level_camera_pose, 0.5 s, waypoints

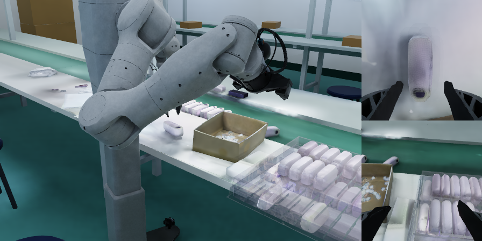R 234 269 882, 49 60 63, 79 -1 -61, 82. L -34 470 1282, 10 99 -14, 79 0 62, 53. Camera 557, 0 36 93, 100 0 0
R559567470549560563579499439082 L491618570510599486579500562053

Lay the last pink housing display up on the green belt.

L492623570510599486579501561052
